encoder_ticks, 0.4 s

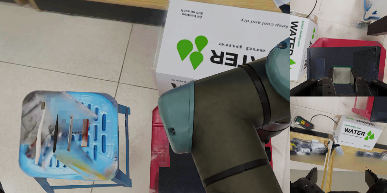R joints 45 -127 110 -96 -70 -41, 377 -363 872, 50 0 -87, -2 100 -1, 88. L joints 19 -81 107 -116 -90 199, 299 -137 592, 0 0 -100, -100 -2 0, 33. Camera 146 -8 1285, 30 9 -95, 2 -100 -9
2562,603,3304,952,1253,1579,88,2269,1123,3268,725,1027,4312,33

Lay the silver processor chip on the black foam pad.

2562,603,3304,952,1253,1579,88,2268,1133,3280,705,1027,4314,0
